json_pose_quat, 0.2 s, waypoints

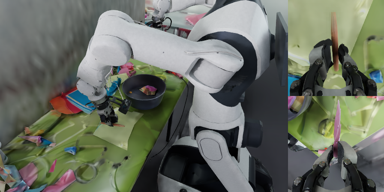R 423 -312 232, 11 21 -97, 73 -67 -7, 8. L 382 271 69, -25 -6 -97, -24 97 0, 11. Camera -15 737 729, 33 -70 -64, -90 -43 0
{"right": {"position": [0.423, -0.312, 0.232], "rotation": [0.077, -0.911, -0.396, -0.091], "gripper": 0.008}, "left": {"position": [0.382, 0.271, 0.069], "rotation": [0.127, 0.118, -0.985, 0.015], "gripper": 0.011}}

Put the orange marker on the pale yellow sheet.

{"right": {"gripper": 0.000}, "left": {"position": [0.380, 0.271, 0.046], "rotation": [0.129, 0.116, -0.985, 0.014], "gripper": 0.000}}
